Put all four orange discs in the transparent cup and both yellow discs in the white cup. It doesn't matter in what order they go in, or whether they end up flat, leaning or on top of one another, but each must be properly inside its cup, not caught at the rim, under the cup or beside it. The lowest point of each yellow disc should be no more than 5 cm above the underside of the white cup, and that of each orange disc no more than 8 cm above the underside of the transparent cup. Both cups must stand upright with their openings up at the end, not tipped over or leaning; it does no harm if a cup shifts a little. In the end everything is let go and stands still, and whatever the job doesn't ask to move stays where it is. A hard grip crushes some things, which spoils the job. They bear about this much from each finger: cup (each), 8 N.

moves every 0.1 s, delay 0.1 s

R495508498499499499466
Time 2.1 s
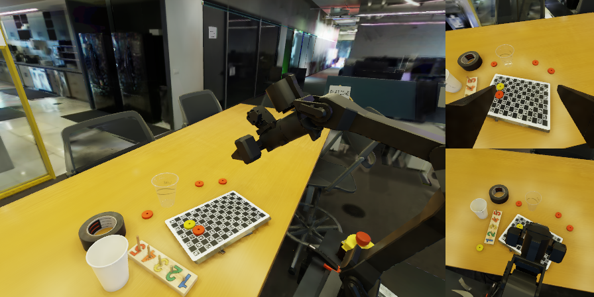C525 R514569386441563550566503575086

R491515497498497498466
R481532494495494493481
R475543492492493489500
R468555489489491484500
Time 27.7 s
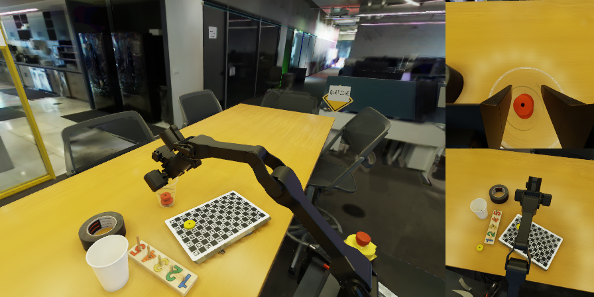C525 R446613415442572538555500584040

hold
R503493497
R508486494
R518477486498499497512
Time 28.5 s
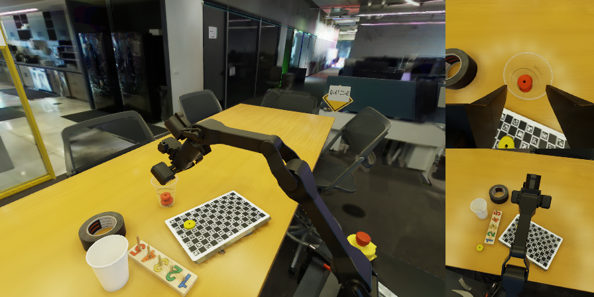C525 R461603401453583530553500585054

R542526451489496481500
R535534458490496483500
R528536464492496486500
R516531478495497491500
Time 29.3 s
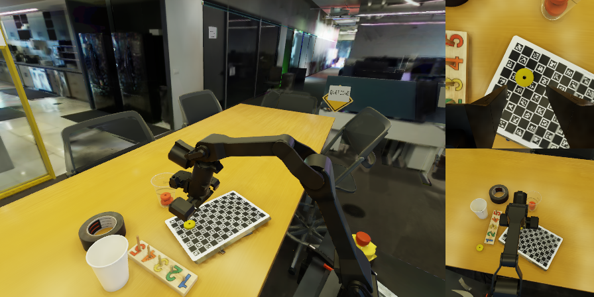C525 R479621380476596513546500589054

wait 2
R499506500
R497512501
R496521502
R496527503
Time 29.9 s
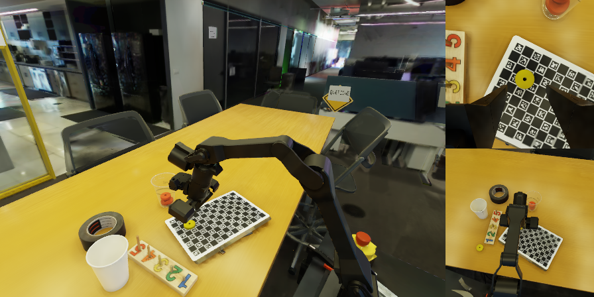C525 R478625381475596513546500589054

R497524503
R497519502
R498512501
R499508501
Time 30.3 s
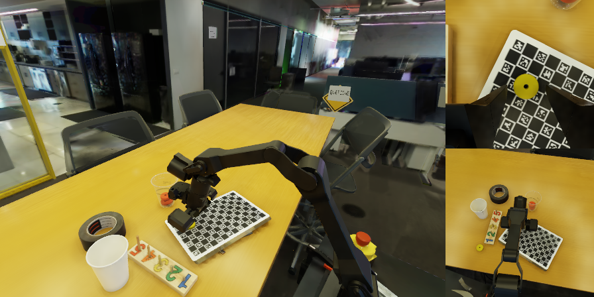C525 R477633381476596513546500589054

R500504500499500500468
R500502500500500500468
R500502500500500500483
R501501500500500500490
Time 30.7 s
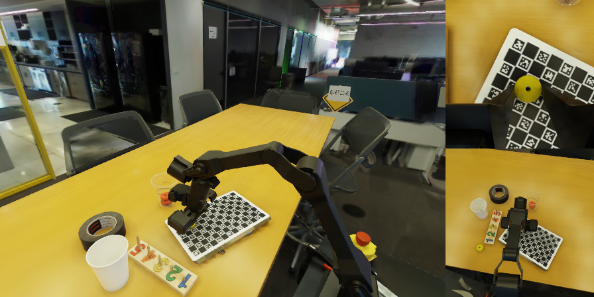C525 R476633382475596513546500589032

R501501500500501500490
R501501500500500500490
hold
hold
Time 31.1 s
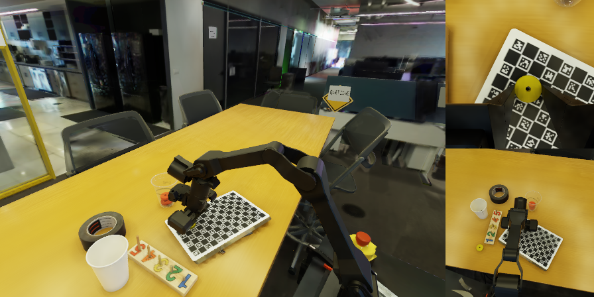C525 R476633382475596513546500589032

R500492498
R500484496
R488472485501496502490
R478464474502492505490
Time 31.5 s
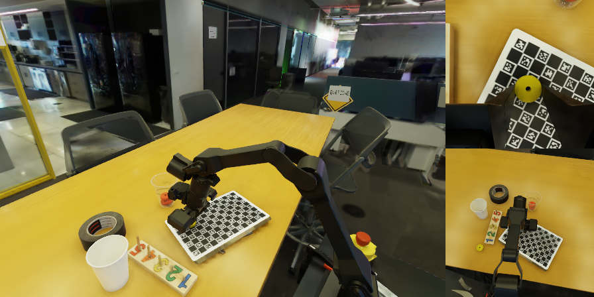C525 R476628379475596513545500589032

R467460463503489508490
R462459458504488510490
R459460455504487512490
R458462454504487513490
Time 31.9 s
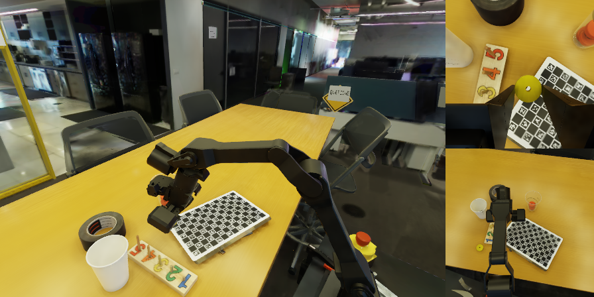C525 R461613363461591512529500596032

R457466454503488513490
R455468452503488513490
R458479456502490511490
R462487460501491509490
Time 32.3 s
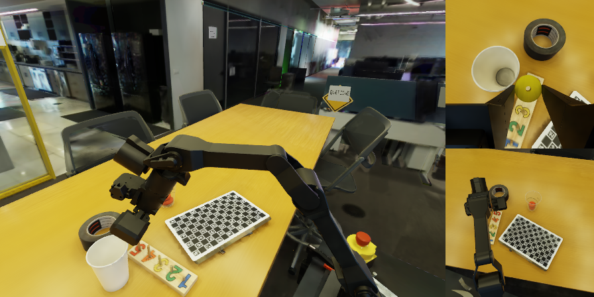C525 R443602344445583507513500599032

R476501475500494505490
R487510486500497502490
R495509496
R498503498
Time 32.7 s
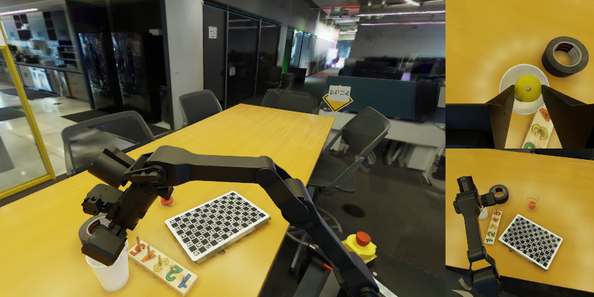C525 R437605337442581504508501600032

hold
R500498500
hold
hold
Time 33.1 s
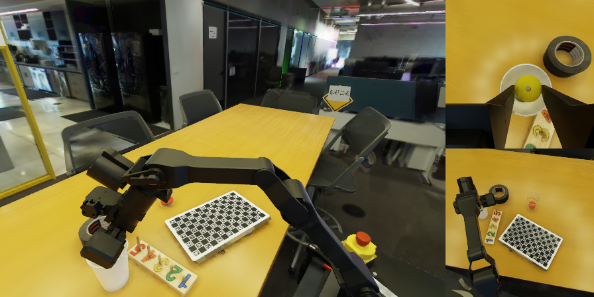C525 R437605337441581504508501600032

R499498500
hold
hold
hold
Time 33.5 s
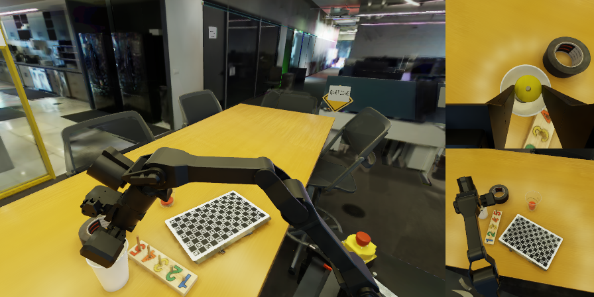C525 R437604337441581504508501600032

hold
R496508501500500499490
R492516501
R489522502500500498490
R488522501
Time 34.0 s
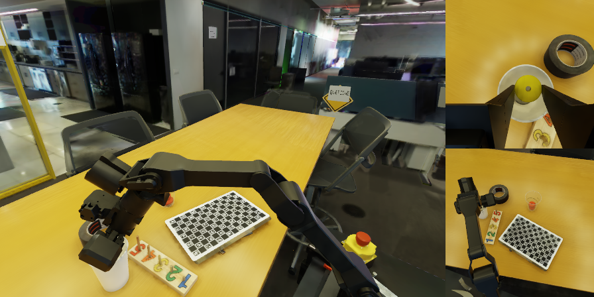C525 R434609337442581504508501600032

R491516501500500499514
R495511500500500500511
R497504500500500501507
R499502500
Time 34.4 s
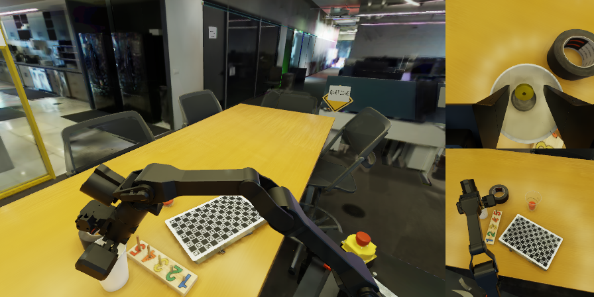C525 R432614338443582504508501600040

hold
hold
hold
R504493500
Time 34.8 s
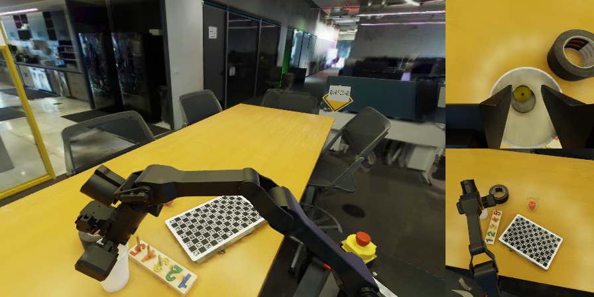C525 R432614338442582504508501600040

R508485499
R521476496500500498512
R531472494500500497512
R547482488499500494500
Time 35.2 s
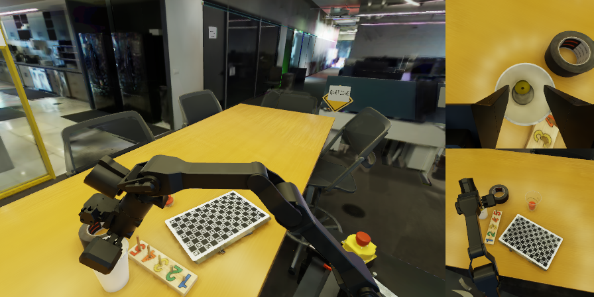C525 R439606336444583504508500600054

R558493483499499492500
R563508480499499491500
R562515480499499491500
R560524480500498490500
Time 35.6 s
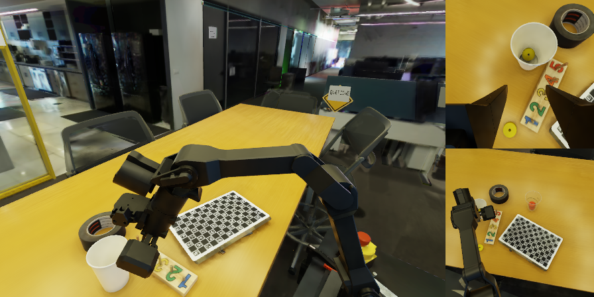C525 R464606329454589502507501600053

R559529479500497490500
R551532481500497492500
R543534483499497494500
R526528489500498497500
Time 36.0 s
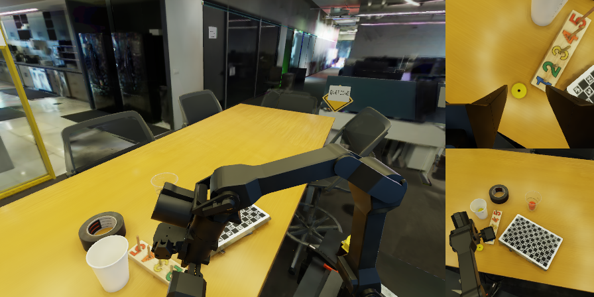C525 R485618322465594501502500600053

R514521494500499498500
R504510498
R501503499
hold
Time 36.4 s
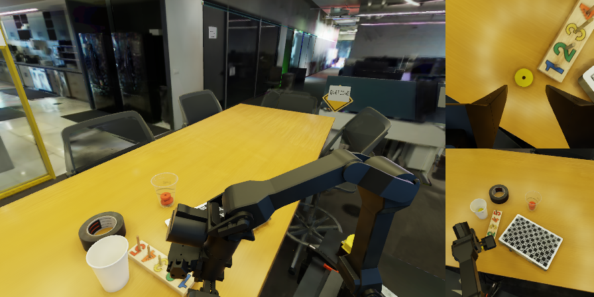C525 R489623320466594501501500600053

hold
R498506500
R496513500
R495522499
R494526498
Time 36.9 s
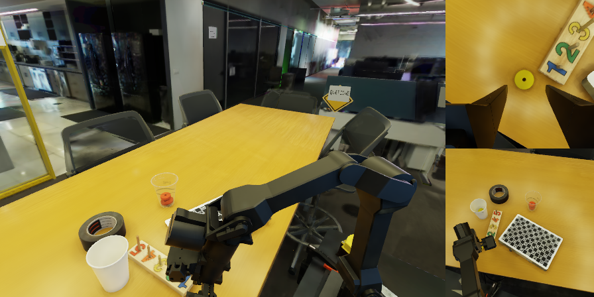C525 R488628320466594501502500600053

R495523499
R496518499
R497512500
R498509500
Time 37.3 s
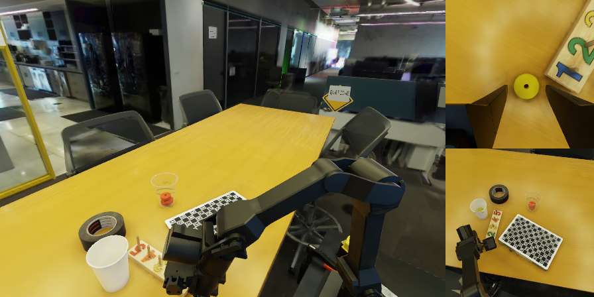C525 R486635320466594500502500600053

R499504500500500500469
R500502499500500500469
R500500500500500500483
R500501500500500500490
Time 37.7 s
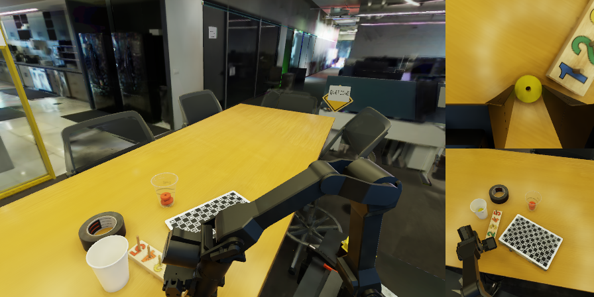C525 R486636320466594501502500600032

R500500500500500500490
R501501500500500500490
R502492500
R504484500
R497467502500500502490
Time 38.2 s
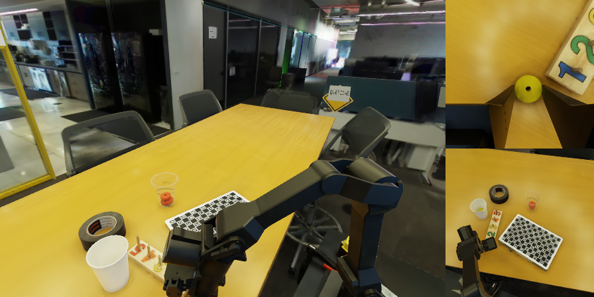C525 R487634320466594501502500600032

R490456505500500504490
R474451511500501507490
R461452516500502509490
R450458519500503510490
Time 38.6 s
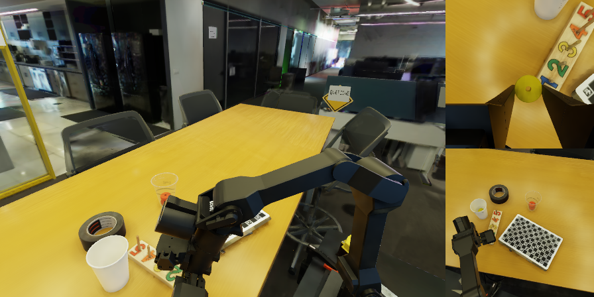C525 R477616324458591501504500600032

R446464519501502510490
R442472519501502510490
R439475520501502510490
R443484519501502508490
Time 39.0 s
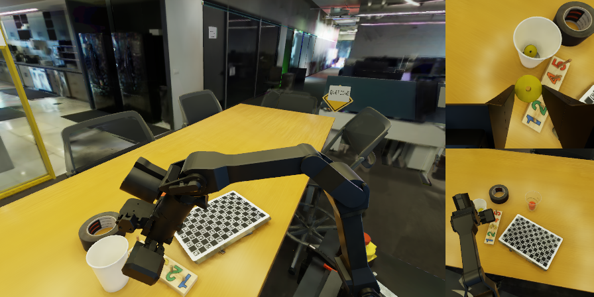C525 R453604332447584504507500600032

R448489518501501507490
R464499512500500504490
R478505507500500502490
R491505503
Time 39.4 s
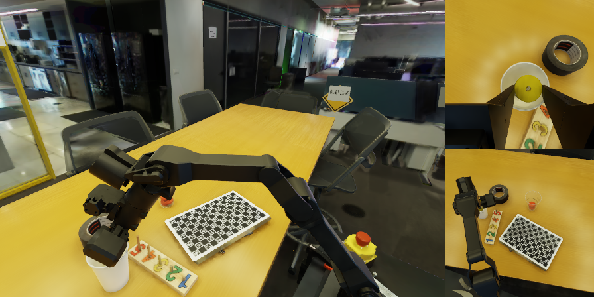C525 R437604337442581505508500600032

R497502501
hold
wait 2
R496508499
R492516498
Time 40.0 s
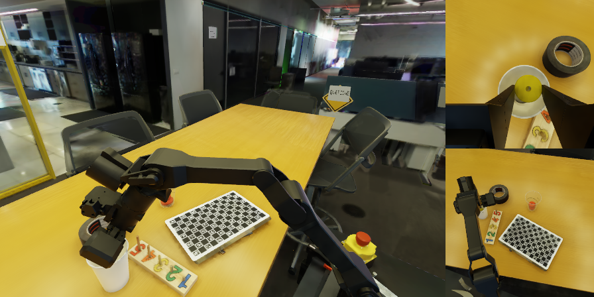C525 R436605337441581505508500600032

R490521499500500499490
R489522501
R492516501500500499514
R495511500500500500511
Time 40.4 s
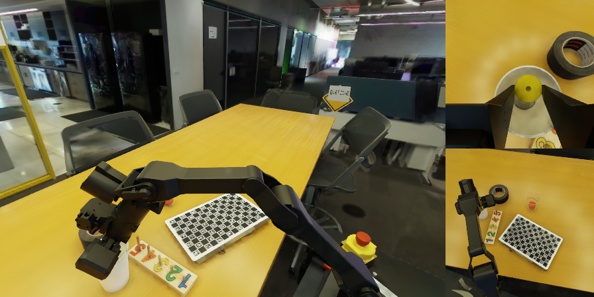C525 R432614337443582504508500600035

R497504501500500500507
R499502501
hold
hold
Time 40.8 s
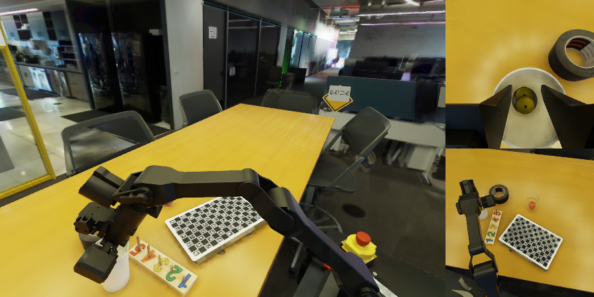C525 R432615337443582504508500600040

hold
R505491500
R509482500
R517467499500500501540
